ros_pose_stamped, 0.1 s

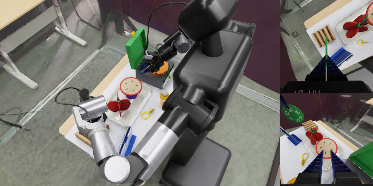R 355 -81 212, 53 62 -58, 76 -65 0, 26. L 354 331 233, 24 -13 -96, -48 -88 0, 6. Camera -57 585 1182, 29 -47 -84, -85 -53 0
right_pose: {position: {x: 0.3546, y: -0.0808, z: 0.2117}, orientation: {x: -0.806, y: -0.372, z: -0.417, w: 0.193}}
right_gripper: {position: 0.0259}
left_pose: {position: {x: 0.3535, y: 0.3312, z: 0.2331}, orientation: {x: 0.960, y: -0.245, z: 0.132, w: 0.036}}
left_gripper: {position: 0.0060}

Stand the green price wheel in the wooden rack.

right_pose: {position: {x: 0.3545, y: -0.0809, z: 0.2118}, orientation: {x: -0.806, y: -0.373, z: -0.417, w: 0.193}}
right_gripper: {position: 0.0264}
left_pose: {position: {x: 0.3800, y: 0.3404, z: 0.2251}, orientation: {x: 0.977, y: -0.164, z: 0.135, w: 0.025}}
left_gripper: {position: 0.0000}
